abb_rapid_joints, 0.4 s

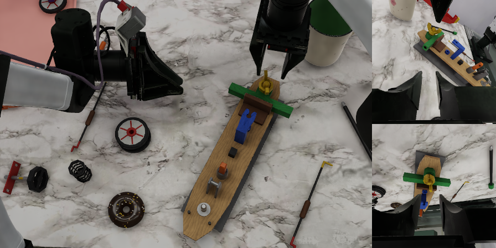R joints 27 133 132 -90 1 37, 368 -112 135, -1 -2 -100, -20 -98 2, 36. L joints -14 116 52 45 73 -8, 357 63 99, 8 -99 -10, -88 -12 45, 25. Camera 1 -1 697, 41 6 -91, 4 -100 -5
T_ROB_R: MoveAbsJ [26.7,132.9,131.7,-89.5,0.9,36.5], vmax, fine, tool0;
T_ROB_R: g_MoveTo 36.4;
T_ROB_L: MoveAbsJ [-13.5,116.5,52.1,44.8,72.8,-8.1], vmax, fine, tool0;
T_ROB_L: g_MoveTo 25.5;

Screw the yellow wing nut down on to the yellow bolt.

T_ROB_R: MoveAbsJ [27.9,133.6,129.4,-85.4,0.2,22.2], vmax, fine, tool0;
T_ROB_R: g_MoveTo 35.5;
T_ROB_L: g_MoveTo 24.6;
